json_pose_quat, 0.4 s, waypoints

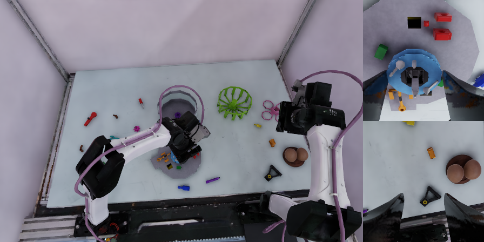R 251 -384 215, 49 -12 -86, -23 -97 0, 51. L 249 -2 51, 11 -26 -96, -90 -43 2, 71. Camera -91 5 923, 49 -2 -87, -7 -100 -1
{"right": {"position": [0.251, -0.384, 0.215], "rotation": [0.031, 0.958, -0.112, 0.261], "gripper": 0.051}, "left": {"position": [0.249, -0.002, 0.051], "rotation": [0.082, 0.838, -0.527, 0.115], "gripper": 0.071}}

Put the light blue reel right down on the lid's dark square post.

{"right": {"rotation": [0.034, 0.958, -0.112, 0.262], "gripper": 0.052}, "left": {"position": [0.250, -0.003, 0.039], "rotation": [0.079, 0.836, -0.530, 0.116], "gripper": 0.060}}
